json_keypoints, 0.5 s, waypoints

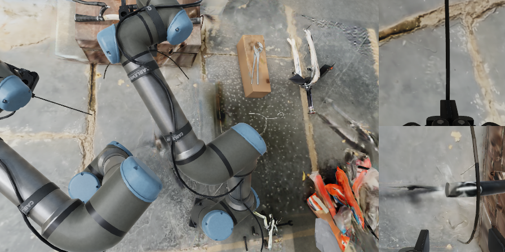R 559 189 385, 0 0 -100, 93 38 0, 60. L 264 541 315, 0 0 -100, -100 0 0, 2. Camera 131 43 1131, 24 -9 -97, 28 -95 16
{"right": {"points": [559.2, 189.3, 504.8, 522.2, 174.3, 384.8, 596.2, 204.3, 384.8]}, "left": {"points": [263.4, 540.4, 435.5, 252.6, 540.7, 315.4, 274.7, 540.7, 315.5]}}

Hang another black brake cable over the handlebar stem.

{"right": {"points": [485.0, -19.9, 564.8, 448.0, -35.0, 444.9, 521.8, -5.0, 444.8]}, "left": {"points": [262.9, 539.8, 435.7, 253.0, 540.0, 315.7, 273.1, 540.0, 315.8]}}
